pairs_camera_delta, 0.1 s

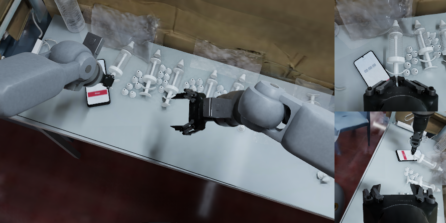R 15 3 936, -61 3 79, 4 -100 7, 72. L -179 -92 1065, 12 5 99, 91 40 -13, 6. Camera 1063, 0 -32 -95

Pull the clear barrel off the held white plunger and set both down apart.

R: position x=-19 y=-4 z=+7 rotation rx=+0.1 ry=+0.2 rz=-4.3 grip=-1 | L: position x=-11 y=+19 z=-12 rotation rx=-0.5 ry=+2.6 rz=+8.1 grip=-6
